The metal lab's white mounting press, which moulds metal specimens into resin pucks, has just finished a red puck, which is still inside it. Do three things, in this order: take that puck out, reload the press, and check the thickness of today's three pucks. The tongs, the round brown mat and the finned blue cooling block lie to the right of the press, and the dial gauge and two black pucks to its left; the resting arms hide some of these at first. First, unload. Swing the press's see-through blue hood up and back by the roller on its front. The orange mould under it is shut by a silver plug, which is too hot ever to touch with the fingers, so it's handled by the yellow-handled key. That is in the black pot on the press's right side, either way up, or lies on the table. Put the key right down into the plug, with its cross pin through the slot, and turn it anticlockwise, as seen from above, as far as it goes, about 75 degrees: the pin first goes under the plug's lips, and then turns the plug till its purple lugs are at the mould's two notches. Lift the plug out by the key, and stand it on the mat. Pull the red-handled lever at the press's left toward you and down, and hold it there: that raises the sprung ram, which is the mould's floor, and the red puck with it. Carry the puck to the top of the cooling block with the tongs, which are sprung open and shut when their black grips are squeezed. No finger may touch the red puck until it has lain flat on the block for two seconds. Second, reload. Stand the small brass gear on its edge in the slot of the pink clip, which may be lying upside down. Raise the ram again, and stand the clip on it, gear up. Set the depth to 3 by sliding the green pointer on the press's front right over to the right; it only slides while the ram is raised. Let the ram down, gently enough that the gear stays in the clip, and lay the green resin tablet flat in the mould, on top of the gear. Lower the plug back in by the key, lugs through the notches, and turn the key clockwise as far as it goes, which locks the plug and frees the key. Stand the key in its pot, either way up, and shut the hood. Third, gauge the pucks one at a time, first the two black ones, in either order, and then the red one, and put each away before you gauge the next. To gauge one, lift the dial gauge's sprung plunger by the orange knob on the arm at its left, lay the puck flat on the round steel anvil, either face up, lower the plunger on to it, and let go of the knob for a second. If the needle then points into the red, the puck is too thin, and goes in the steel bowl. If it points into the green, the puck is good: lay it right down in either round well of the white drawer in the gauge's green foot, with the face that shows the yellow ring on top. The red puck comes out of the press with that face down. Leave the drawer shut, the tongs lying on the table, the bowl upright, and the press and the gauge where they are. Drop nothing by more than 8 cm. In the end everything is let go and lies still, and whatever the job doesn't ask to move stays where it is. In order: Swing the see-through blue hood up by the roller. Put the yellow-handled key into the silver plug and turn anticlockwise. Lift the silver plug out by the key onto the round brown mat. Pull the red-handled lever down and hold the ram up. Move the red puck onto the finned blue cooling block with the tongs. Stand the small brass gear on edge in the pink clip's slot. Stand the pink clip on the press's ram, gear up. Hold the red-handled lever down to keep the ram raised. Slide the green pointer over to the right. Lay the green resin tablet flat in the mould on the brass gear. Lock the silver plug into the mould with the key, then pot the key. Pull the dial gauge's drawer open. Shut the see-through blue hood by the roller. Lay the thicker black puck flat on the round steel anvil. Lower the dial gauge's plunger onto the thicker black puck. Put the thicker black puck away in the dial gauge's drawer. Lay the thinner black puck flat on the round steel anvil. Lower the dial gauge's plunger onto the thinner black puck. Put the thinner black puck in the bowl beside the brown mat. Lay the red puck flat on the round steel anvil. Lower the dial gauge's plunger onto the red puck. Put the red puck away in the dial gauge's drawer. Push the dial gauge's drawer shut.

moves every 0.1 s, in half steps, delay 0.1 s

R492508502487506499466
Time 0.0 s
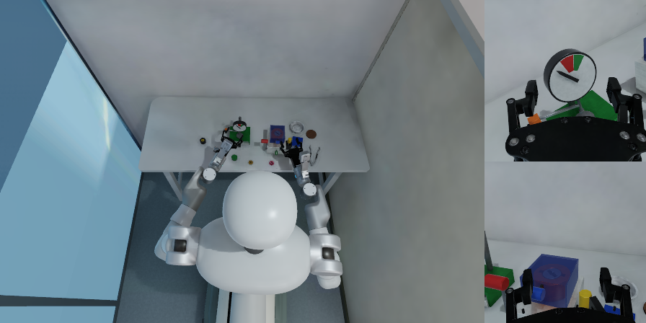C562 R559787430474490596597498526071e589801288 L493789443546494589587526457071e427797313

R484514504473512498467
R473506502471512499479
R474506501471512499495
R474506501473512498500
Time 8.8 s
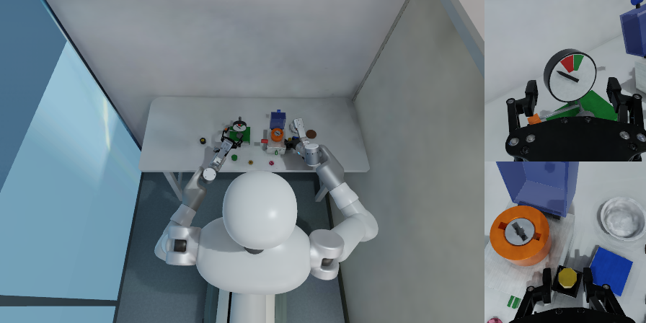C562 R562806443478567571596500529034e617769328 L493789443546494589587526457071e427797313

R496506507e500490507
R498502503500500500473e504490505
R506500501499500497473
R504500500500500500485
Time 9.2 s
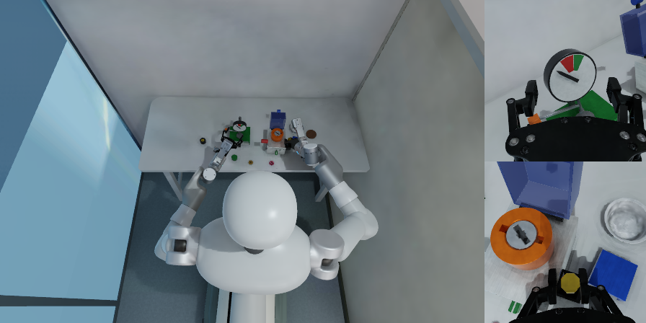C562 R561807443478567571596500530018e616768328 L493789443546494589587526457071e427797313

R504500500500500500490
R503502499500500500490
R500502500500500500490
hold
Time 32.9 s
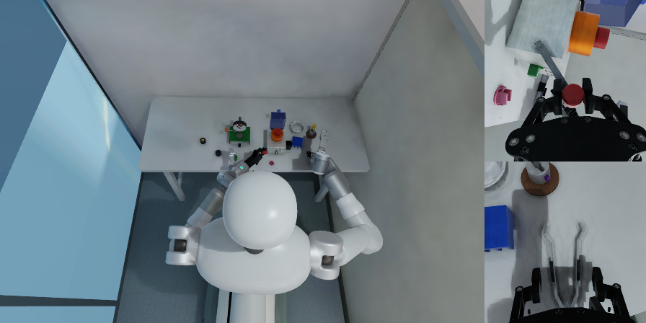C562 R597817428518577562596500472055e621773317 L530805426567520572501404526019e442802312

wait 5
R500514507500498500500
R503524511500496500500
R504528509500494500500
R503518507
R505518503
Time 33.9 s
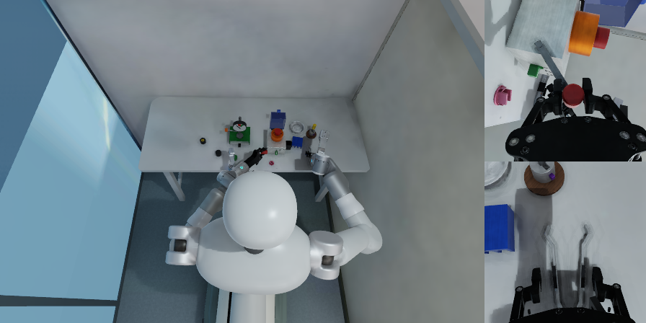C562 R597820430515576563597501476055e620773317 L530805426567520572501404526019e442802312

R502518504
R501518503
R501516503
R502516504
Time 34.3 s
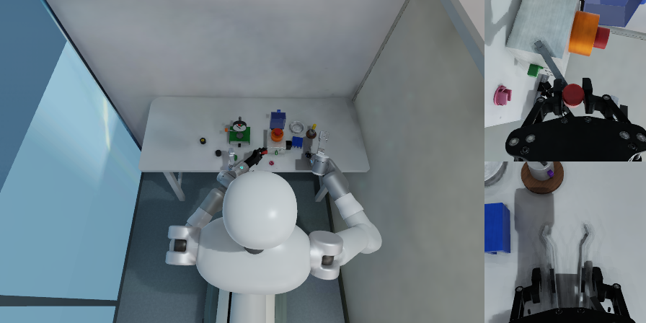C562 R597823431516576563597500475055e620773317 L530805426567520572501404526019e442802312

R500516504
R501510503498500499477
R500504500498500499477
R500500500500500500486
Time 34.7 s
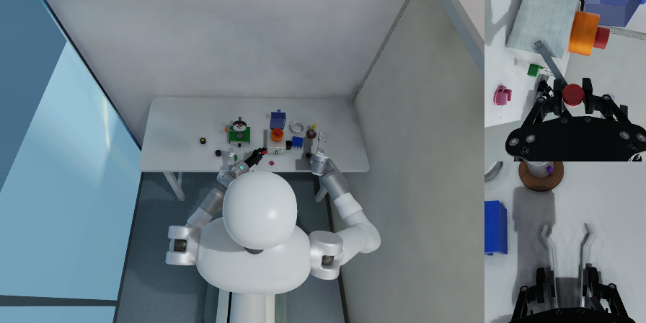C562 R597825431516577562597500475035e619774318 L530805426567520572501404526019e442802312

R500502500
hold
hold
hold
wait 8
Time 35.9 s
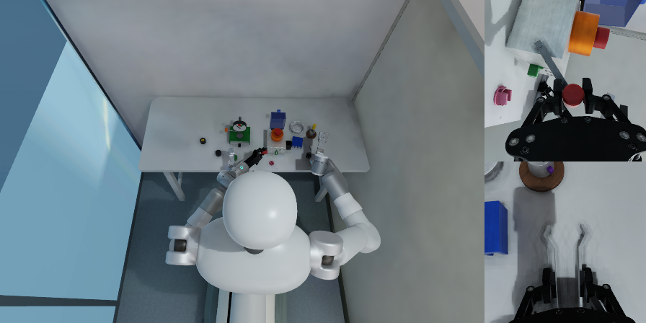C562 R597825432515577562597500475034e619773318 L530805426567520572501403526019e442802312

R500476500
R500452500
R472430511502486501500
R446424516503474499500
R430426519504468500500
